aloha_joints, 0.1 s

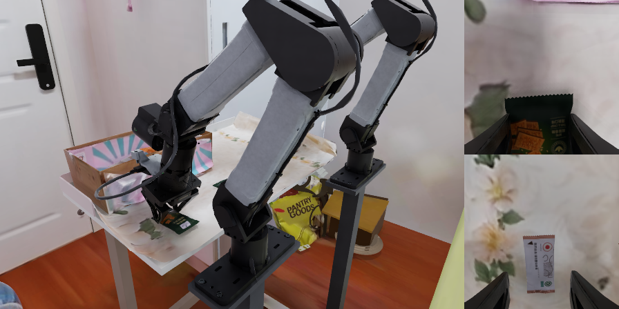R joints -6 71 33 -39 -2 -12, 219 -247 30, 24 2 -97, 10 -100 1, 51. L joints 4 64 24 -30 2 4, 214 243 18, 35 0 -94, 1 -100 0, 47. Camera -276 573 401, 62 -68 -40, -74 -67 -1
[0.075, 1.117, 0.424, -0.528, 0.027, 0.069, 0.48, -0.109, 1.232, 0.576, -0.678, -0.041, -0.202, 0.51]

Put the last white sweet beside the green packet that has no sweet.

[0.076, 1.130, 0.426, -0.540, 0.024, 0.070, 0.43, -0.126, 1.251, 0.544, -0.630, -0.061, -0.233, 0.51]
